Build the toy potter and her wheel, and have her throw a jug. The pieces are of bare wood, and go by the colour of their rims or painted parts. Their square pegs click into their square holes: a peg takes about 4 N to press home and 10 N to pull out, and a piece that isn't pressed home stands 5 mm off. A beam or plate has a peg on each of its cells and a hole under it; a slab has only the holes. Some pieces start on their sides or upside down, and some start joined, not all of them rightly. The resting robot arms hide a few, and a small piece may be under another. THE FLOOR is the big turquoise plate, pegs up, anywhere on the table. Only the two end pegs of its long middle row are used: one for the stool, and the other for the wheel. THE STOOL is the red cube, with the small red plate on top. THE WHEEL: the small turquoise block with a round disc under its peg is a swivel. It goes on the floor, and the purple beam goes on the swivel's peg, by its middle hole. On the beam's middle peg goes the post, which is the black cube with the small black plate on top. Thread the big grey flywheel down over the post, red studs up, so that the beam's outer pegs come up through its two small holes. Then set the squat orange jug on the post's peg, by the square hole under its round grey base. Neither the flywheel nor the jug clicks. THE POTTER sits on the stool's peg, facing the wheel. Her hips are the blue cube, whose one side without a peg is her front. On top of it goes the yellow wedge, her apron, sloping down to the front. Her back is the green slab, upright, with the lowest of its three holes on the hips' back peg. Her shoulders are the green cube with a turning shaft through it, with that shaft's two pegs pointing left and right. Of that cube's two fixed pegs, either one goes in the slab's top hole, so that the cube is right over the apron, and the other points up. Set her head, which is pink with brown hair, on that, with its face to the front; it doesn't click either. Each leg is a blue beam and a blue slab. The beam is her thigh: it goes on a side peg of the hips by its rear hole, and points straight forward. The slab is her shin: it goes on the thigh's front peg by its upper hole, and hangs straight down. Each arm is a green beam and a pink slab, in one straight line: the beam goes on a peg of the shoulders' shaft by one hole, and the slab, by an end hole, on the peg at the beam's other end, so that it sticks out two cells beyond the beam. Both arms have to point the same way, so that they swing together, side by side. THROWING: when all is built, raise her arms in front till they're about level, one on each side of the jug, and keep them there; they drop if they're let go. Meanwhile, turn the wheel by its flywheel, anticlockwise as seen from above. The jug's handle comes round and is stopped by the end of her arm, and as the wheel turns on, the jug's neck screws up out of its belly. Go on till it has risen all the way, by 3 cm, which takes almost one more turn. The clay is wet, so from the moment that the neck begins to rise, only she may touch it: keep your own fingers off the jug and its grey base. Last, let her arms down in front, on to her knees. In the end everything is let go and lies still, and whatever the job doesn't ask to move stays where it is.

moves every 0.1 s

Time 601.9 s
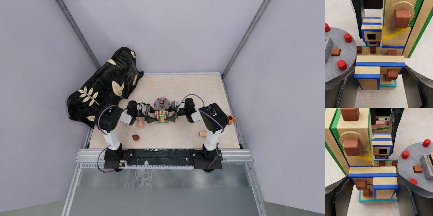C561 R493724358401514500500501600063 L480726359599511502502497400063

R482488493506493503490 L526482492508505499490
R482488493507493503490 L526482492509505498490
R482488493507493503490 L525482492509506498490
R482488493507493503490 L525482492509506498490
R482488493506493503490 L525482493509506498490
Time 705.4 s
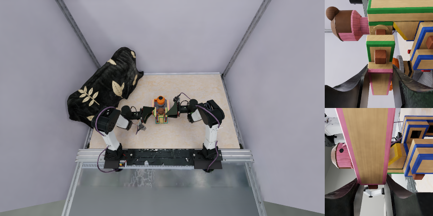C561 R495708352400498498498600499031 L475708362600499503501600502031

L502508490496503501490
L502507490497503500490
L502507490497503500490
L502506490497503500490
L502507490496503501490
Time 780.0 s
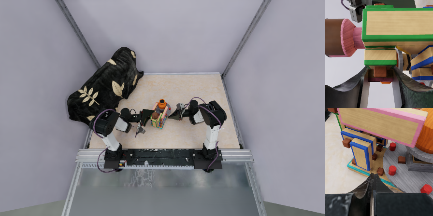C561 R499726355400505492492500600001 L475708356600500502500600500031

R477501512499512497500
R478500513499513497500
R487500517499513498500
R495499521499514498500
R505498529500516499500
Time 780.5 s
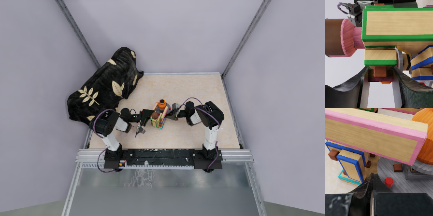C561 R493726357400509502502502600001 L475708356600500502500600500031

R511498534500518499500
R516497540501521499500
R519497544501524499500
R517496548502528499500
R516496552503532499500
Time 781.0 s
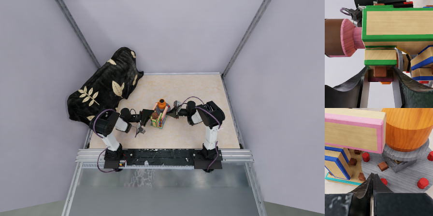C561 R496727365402510517518504598001 L474708356600500502500600500031

R515497542503525499500
R514497526502515500500
R519497508501501501500
R524497497501492502500
R524497485501484503500
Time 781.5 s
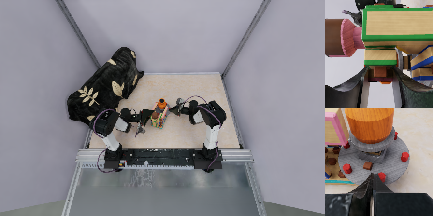C561 R501726372405510529529503596001 L474708356600500502500600500031

R519498473501478503500
R503500461501473503500
R492501452501470503500
R480501460501477502500
R472502470501485500500
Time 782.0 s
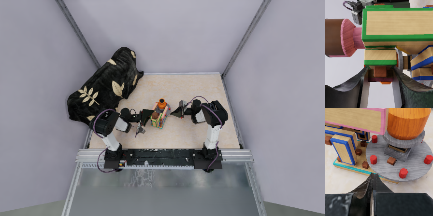C561 R503725361400505503503502600001 L474708356600500502500600500031

R470503486500496498500
R471503499500505497500
R480503510500510497500
R486502514499512497500
R498501521499513498500
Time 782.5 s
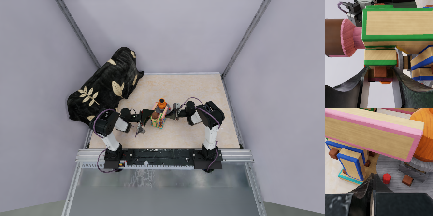C561 R494726357400508501501501600001 L474708356600500502500600500031

R505499525499514499500
R511498531500517499500
R515498537500520499500
R517498542501524499500
R518497551502530498500
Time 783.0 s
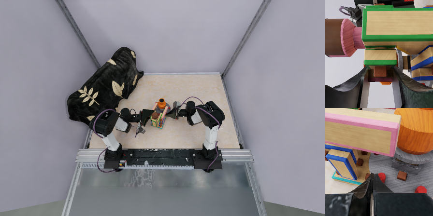C561 R495727362401509510511505599001 L474708356600500502500600500031

R517497551503531498500
R515498546503529498500
R516496526502514500500
R519497509502502501500
R523497496501492502500
